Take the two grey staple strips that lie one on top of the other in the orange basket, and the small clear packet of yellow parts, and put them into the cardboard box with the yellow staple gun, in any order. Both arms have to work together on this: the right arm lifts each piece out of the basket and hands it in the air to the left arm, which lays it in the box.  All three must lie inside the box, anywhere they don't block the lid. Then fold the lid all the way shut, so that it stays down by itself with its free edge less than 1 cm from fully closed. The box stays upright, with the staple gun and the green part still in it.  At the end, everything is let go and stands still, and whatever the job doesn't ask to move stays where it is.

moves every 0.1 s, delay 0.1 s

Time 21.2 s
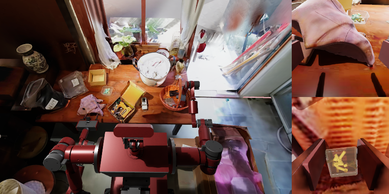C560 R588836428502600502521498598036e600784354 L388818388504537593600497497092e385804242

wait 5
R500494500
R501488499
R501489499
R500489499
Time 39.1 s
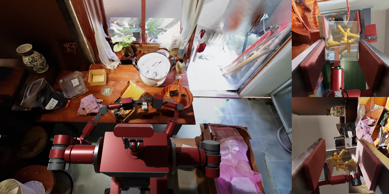C560 R498775404403500526500600499036e539795315 L497777396599500515502401487037e383808326

L500500500500500500487
L500500500500500500488
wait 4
R500500500500501500516
R500500500500501500516
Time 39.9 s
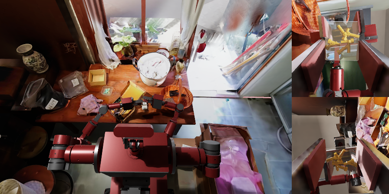C560 R498775404403500526500600500041e539795315 L497777396599500515502401487037e383808326

R500500500500500500506
hold
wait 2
R505500497 L497501500501500501490
R510500495 L494502500501501503490
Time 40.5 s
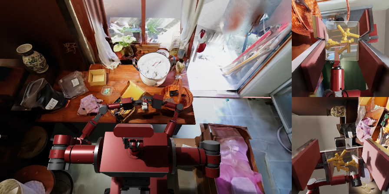C560 R498775404404500526500600500051e539795315 L497777396599500515502401487037e383808326

R513500494 L493502499501501503490
R513500494500499500500 L492501499501501503490
R513501494 L492501499501500504490
R513501494501500499500 L493501499502500504490
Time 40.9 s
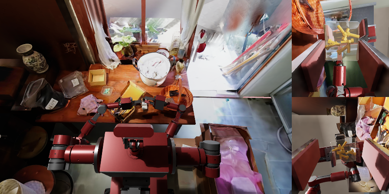C560 R503775401403500526500600500051e540796315 L494777396599504514506401486037e380807328

R513501494 L492502499502501503490
R511500495 L493501500501501502490
R511500494501499500500 L496501500501501503490
R512501493 L497502500501501504490
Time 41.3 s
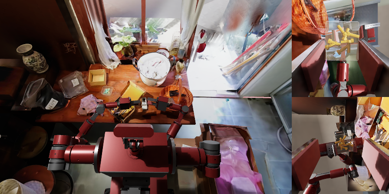C560 R508775398403501525501600501051e543798314 L491778396599509513511402483037e377806329

R512501493 L497503501501500504490
R512501492501499500500 L497503501501500504490
R512501492 L497502500502501504490
R512501492 L497502500502501503490
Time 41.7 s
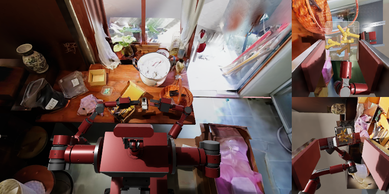C560 R513775395403500524501600502051e545799314 L490779396598514512516403482037e375805331

R512501492501499499500 L497503501501501503490
R511501493 L498503500501501503490
R511500494501499500491 L497502500501501504490
R512500493501499500491 L497502501501500504490
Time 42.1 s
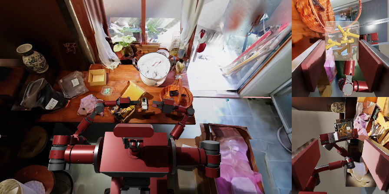C560 R518776392403501523501600504046e548801314 L489781396598519511521404479037e373803334

R512501493 L497502501502500504490
R512501493501500499500 L497503500502501504490
R512501493502499499500 L497502500501501504490
R512501493 L497502501501501504490
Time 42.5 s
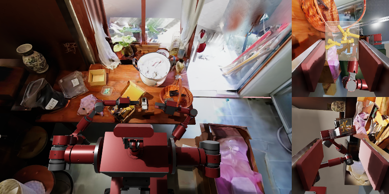C560 R522776389402501522502600505043e551802314 L488781396597524511526406477037e372802336

R513501493 L497503501502501503490
R511501494501500500500 L497502501501501503490
R511501495502499500495 L497502500501501503490
R512501495503499499495 L497502500502500504490
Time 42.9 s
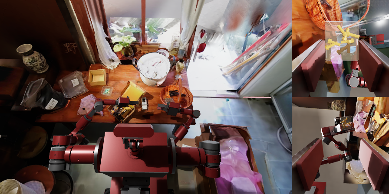C560 R527776386402501521502600507042e554803314 L487782396596528510530408475037e371800338

R514501495503499499500 L497503500501500504490
R514501495502499499500e515505501 L497503501501501504490
R513501496502499499500 L497503501501501504490
R513502495503499499500 L497502500502501504490
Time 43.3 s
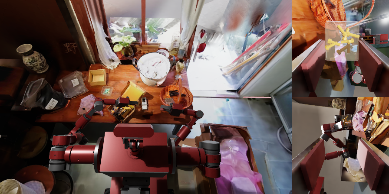C560 R533776384402502520504599511039e558804314 L486783396594533509535410473037e370799340

R514502495503498499500 L497502501502501504490
R511501497 L498502501
R510501498502499499500 L498502500501500503490
R512501498504499498500 L497503500501501504490
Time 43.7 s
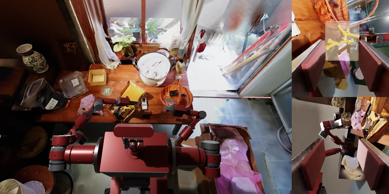C560 R538777382402502518505599514039e563806315 L485785397592538509539413471036e369797342

R514502498504499498500 L497502501501501504490
R515502498504499498500 L497502501501501503490
R515501498504498498500 L497503500502501503490
R514501498504498499500 L496503500502501504490
